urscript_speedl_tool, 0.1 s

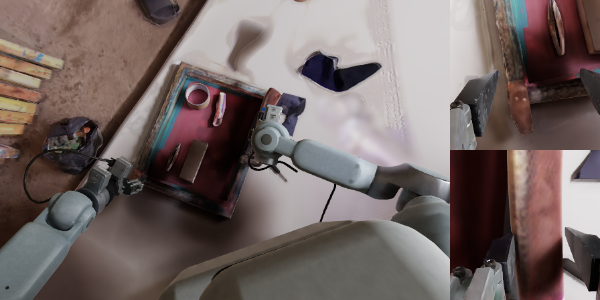R 119 1125 294, 3 96 27, 98 3 -22, 42. L -268 1054 170, 26 85 46, 87 0 -50, 68. Camera 1206, 0 98 22, 100 0 0

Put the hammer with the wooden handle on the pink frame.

speedl(in_tool([-0.080, -0.120, -0.016, 0.00, 0.00, 0.00]), a=5) # right
rq_move(255) # right
speedl(in_tool([0.000, 0.000, 0.000, 0.00, 0.00, 0.00]), a=5) # left
rq_move(83) # left
